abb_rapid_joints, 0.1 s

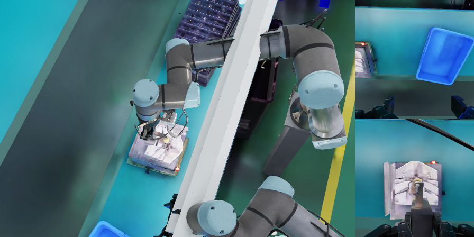R joints 112 -69 81 -102 -92 21, 540 50 235, 2 -3 -100, -3 100 -3, 37. L joints 73 -125 113 -103 -81 -16, 378 369 420, 46 2 -89, -2 100 1, 88. Camera 261 574 1660, 13 -38 -92, -95 -33 0
T_ROB_R: MoveAbsJ [112.3,-69.2,80.8,-101.6,-91.9,20.7], vmax, fine, tool0;
T_ROB_R: g_MoveTo 36.7;
T_ROB_L: MoveAbsJ [72.7,-125.4,112.7,-103.5,-80.9,-16.3], vmax, fine, tool0;
T_ROB_L: g_MoveTo 87.6;

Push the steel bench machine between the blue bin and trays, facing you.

T_ROB_R: MoveAbsJ [112.4,-69.1,80.8,-101.8,-91.4,20.8], vmax, fine, tool0;
T_ROB_R: g_MoveTo 70.1;
